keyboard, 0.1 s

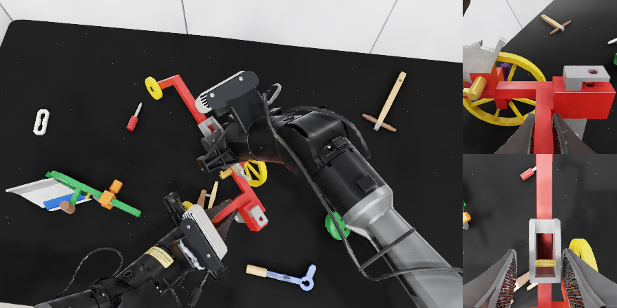R -19 604 263, -50 79 36, 75 19 63, 34. L -7 659 162, 63 41 66, 54 39 -75, 12. Camera 800, 0 93 36, 100 0 0

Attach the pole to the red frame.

R> d5 r8 s4 L> x12
